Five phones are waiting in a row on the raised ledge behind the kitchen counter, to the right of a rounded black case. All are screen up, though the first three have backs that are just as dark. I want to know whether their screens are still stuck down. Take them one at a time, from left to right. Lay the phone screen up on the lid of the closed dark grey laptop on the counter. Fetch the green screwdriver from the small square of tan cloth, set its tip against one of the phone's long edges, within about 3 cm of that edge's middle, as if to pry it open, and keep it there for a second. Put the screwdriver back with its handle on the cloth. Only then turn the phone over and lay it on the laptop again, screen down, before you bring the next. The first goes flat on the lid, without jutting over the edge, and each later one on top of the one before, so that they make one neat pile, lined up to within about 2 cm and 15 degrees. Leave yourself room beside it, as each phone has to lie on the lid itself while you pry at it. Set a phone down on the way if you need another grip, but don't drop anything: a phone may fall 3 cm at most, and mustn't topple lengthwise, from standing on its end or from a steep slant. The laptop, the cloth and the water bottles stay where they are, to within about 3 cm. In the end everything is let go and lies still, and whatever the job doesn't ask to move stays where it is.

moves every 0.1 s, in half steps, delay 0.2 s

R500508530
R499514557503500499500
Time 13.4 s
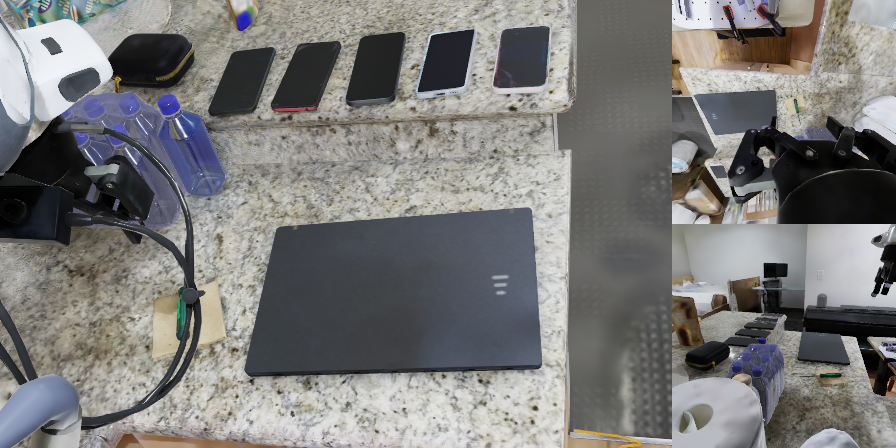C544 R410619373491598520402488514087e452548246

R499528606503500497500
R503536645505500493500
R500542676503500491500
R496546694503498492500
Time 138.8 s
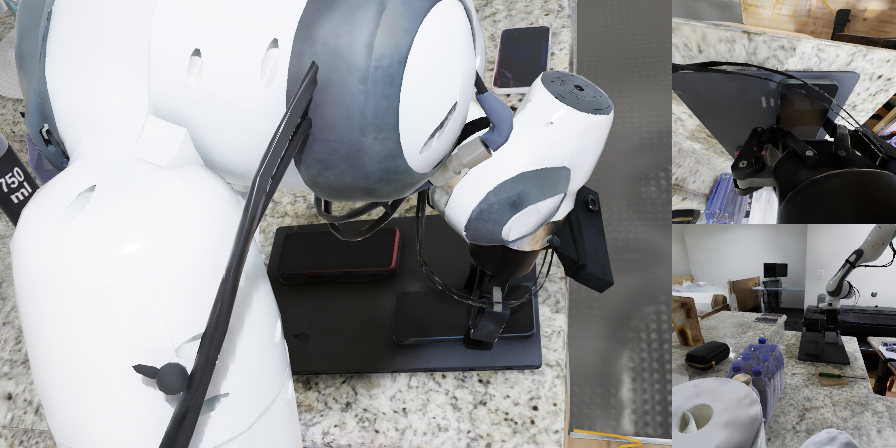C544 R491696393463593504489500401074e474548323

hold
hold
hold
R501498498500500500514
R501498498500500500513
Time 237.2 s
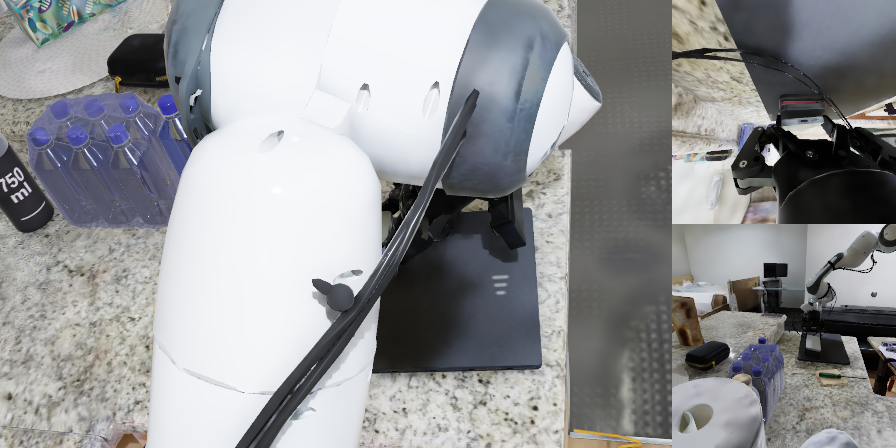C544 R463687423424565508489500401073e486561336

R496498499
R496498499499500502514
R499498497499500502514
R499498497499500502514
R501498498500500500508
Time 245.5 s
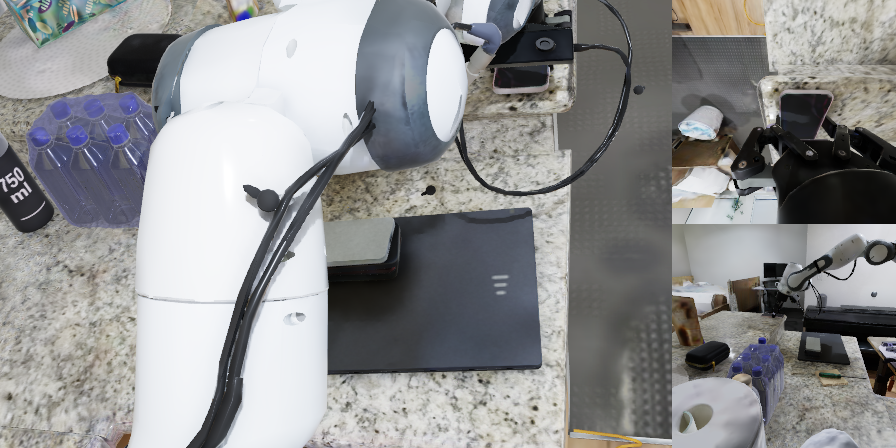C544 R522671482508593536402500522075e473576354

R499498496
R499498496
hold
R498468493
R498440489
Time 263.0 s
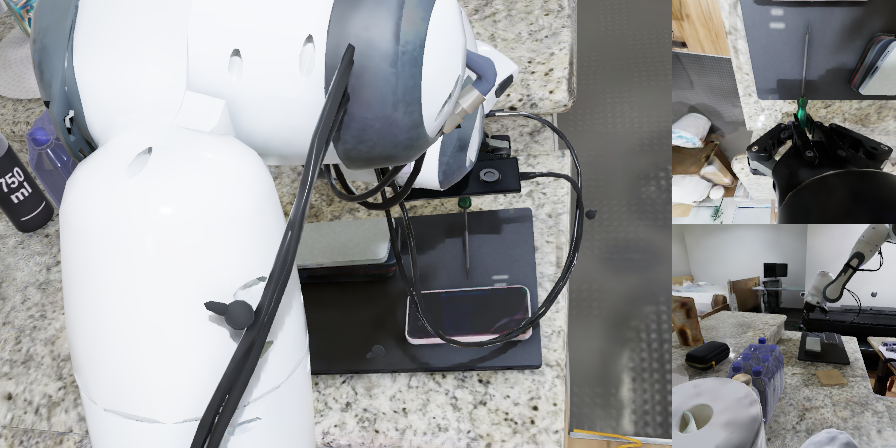C544 R495683440503594534401499510018e473552331

R494504475
R494502475
R495500473
R495496477
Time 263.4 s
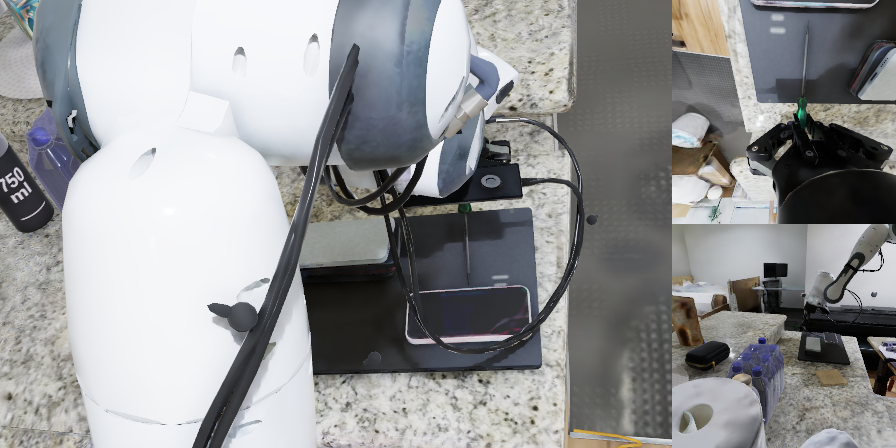C544 R495684438502594534400499510018e473552331

R496496480
R496496482
R497496484
R497496484
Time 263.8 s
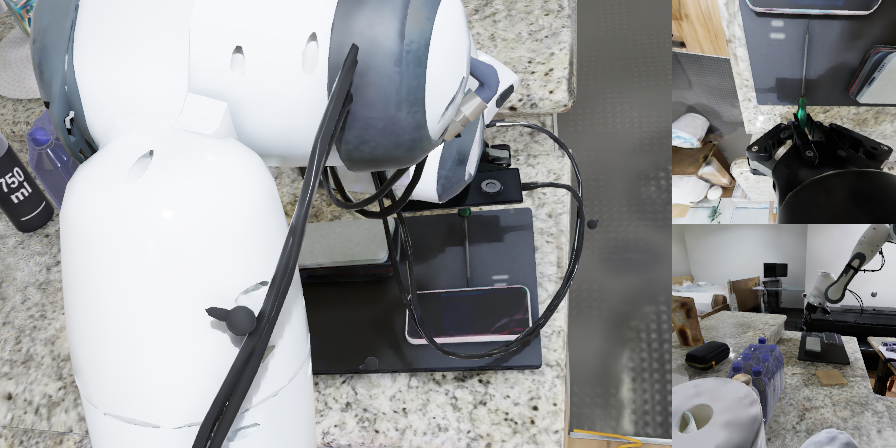C544 R495684437502594534400499509018e473552330

R496496486
R498496489
R497496490
R498498495
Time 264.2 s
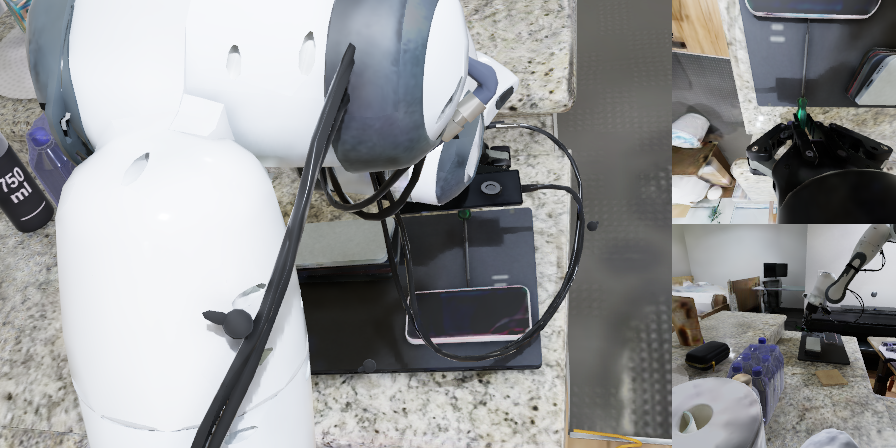C544 R495684436502594534400499509018e473551330

hold
hold
hold
hold
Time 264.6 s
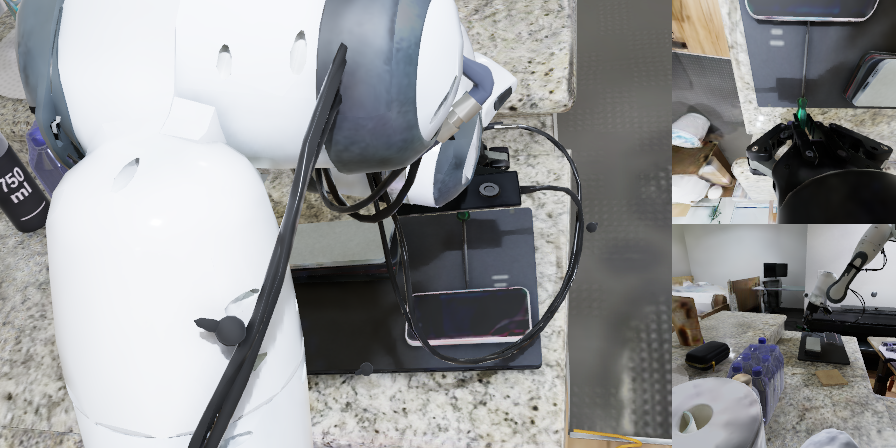C544 R494683435503594534400499509018e472551329

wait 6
R500502500
hold
hold
R501502498
hold
hold
hold
hold
R501500498
hold
hold
R499474508
R500448519
R452434511494500500490
R405426499489500501490
R357434480485502501490
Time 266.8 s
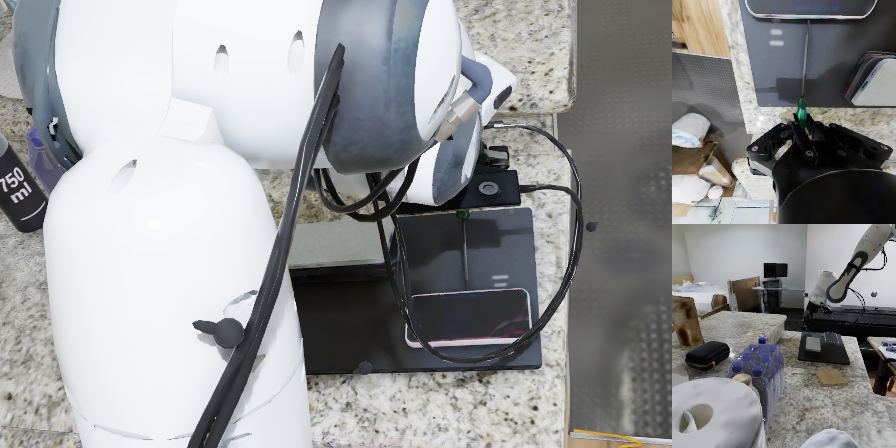C544 R494682435502594534400499509018e471550328

R330444465484502499490
R325460448482504498490
R332470440482504498490
R339480438482506498490
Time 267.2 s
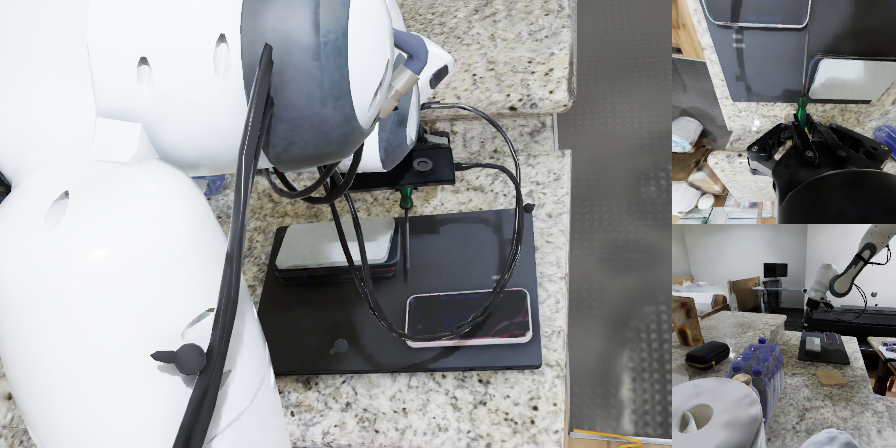C544 R470674434500596527400497508018e463546323

R343488439482506496490
R344498444482506496490
R343506446482506496490
R344516450482506496490
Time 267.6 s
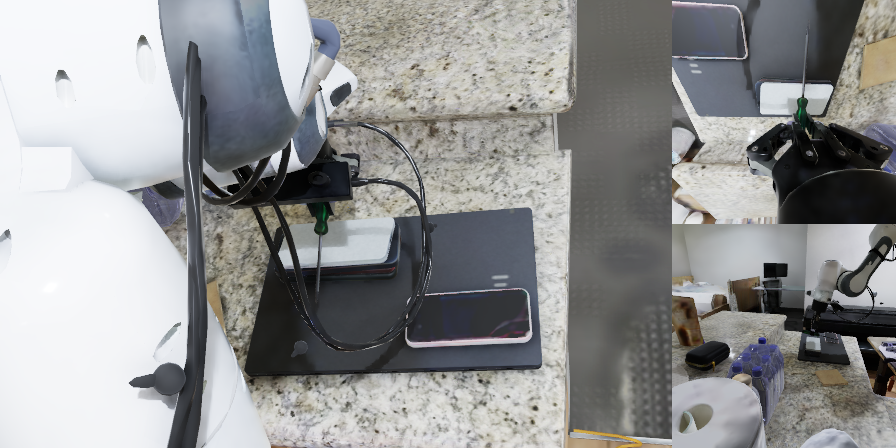C544 R446673427498598519400497508018e456543319

R344524455482506496490
R344534461482506496490
R343542469482506496490
R351558478484506497490
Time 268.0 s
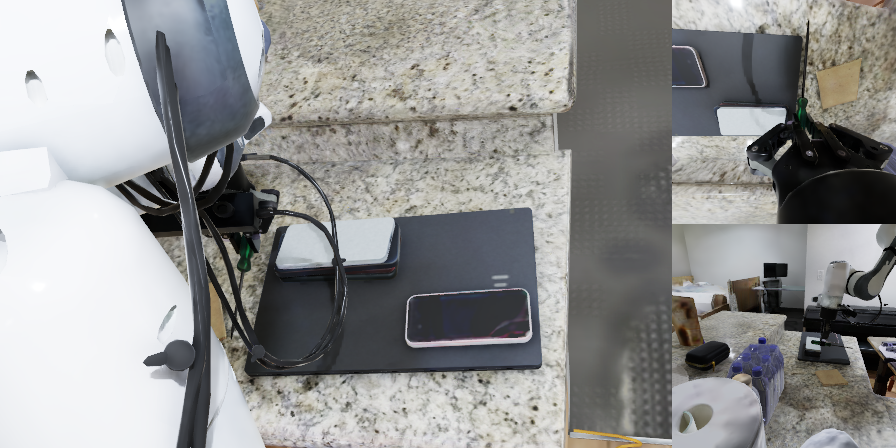C544 R418676416498600508400497509018e450544320

R357572484484504497490
R404590496489504496490
R446600509493504495490
R480588521498506495490
